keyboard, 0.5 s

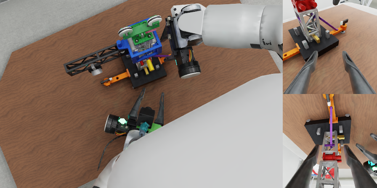R 56 696 219, -27 96 0, 21 5 -98, 39. L 26 748 127, 25 25 93, 97 1 -26, 40. Camera 817, 0 99 17, 100 0 0

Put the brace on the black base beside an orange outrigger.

R> d2 r6 z2 L> a2 r2 s6
